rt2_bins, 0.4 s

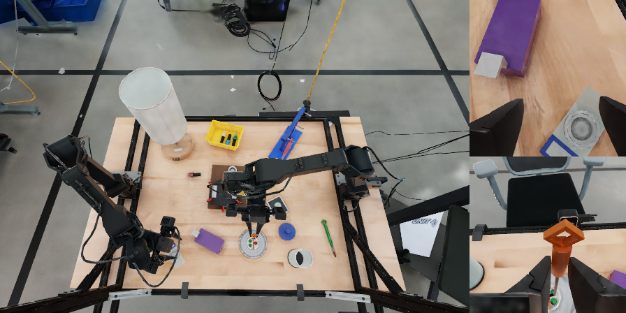R -181 -49 193, -81 4 -58, 6 100 0, 12. L -221 224 67, -17 -59 -79, -97 25 2, 56. Camera -253 6 932, 41 1 -91, 1 -100 -1

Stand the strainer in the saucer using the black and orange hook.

0 156 103 129 127 129 77 255 116 156 114 152 119 134 79
